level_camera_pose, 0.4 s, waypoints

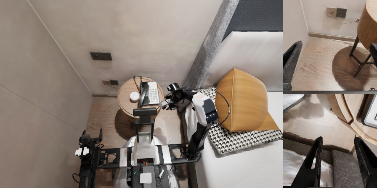R 183 891 402, -34 94 3, -33 -15 93, 45. L -327 873 211, -11 24 96, 99 0 11, 101. Camera 1119, 0 87 50, 100 0 0
R546723350466594503467485593045 L418718303489524596599500511101

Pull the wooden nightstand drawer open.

R529742349473592472427500569044
